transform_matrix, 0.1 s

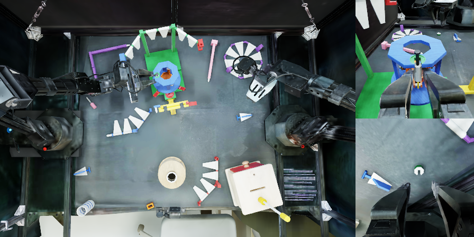R 151 -328 64, -8 -9 -99, 74 -67 0, 31. L 200 66 116, 19 -97 -14, -98 -19 0, 11. Camera -20 6 857, 9 -2 -100, -1 -100 2
right matrix: 0.665 0.742 -0.080 0.151 0.737 -0.670 -0.089 -0.328 -0.119 0.000 -0.993 0.064; gripper: 0.031
left matrix: 0.023 -0.981 0.193 0.200 -0.133 -0.195 -0.972 0.066 0.991 -0.003 -0.135 0.116; gripper: 0.011

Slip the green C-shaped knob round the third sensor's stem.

right matrix: 0.664 0.743 -0.085 0.150 0.737 -0.669 -0.097 -0.329 -0.129 0.002 -0.992 0.062; gripper: 0.032
left matrix: 0.024 -0.981 0.193 0.200 -0.132 -0.195 -0.972 0.066 0.991 -0.002 -0.135 0.116; gripper: 0.000
